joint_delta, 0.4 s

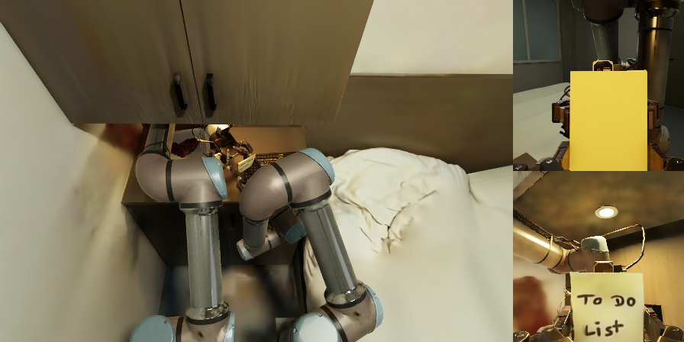R joints -63 -143 -126 102 99 184, 558 -27 195, 78 57 23, 60 -80 -2, 79. L joints -85 -147 -44 -153 60 -8, 565 -21 164, -79 -57 -24, -59 81 2, 79. Camera -87 -41 1088, 57 -2 -82, -2 -100 2

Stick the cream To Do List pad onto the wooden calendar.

R498498501501502500459 L500491520489504501509
